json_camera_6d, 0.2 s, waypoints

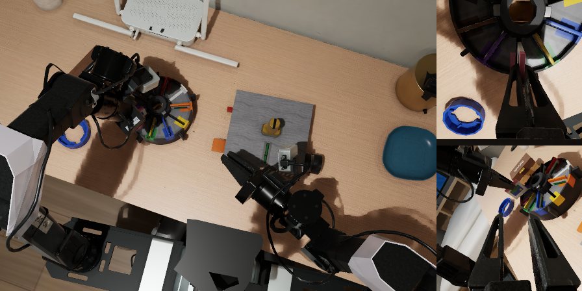R 23 26 760, -73 -64 25, 49 -23 84, 22. L -182 -71 856, 20 5 98, 66 73 -17, 3. Camera 929, 0 -22 -98
{"right": {"position": [0.023, 0.026, 0.760], "rotation": [0.479, -0.732, -0.485, 0.491, -0.234, 0.839], "gripper": 0.022}, "left": {"position": [-0.182, -0.071, 0.856], "rotation": [0.725, -0.679, -0.118, 0.659, 0.733, -0.170], "gripper": 0.003}}

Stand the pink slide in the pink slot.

{"right": {"position": [0.023, 0.026, 0.760], "rotation": [0.479, -0.732, -0.485, 0.491, -0.234, 0.839], "gripper": 0.022}, "left": {"position": [-0.183, -0.071, 0.859], "rotation": [0.739, -0.660, -0.132, 0.638, 0.750, -0.175], "gripper": 0.000}}
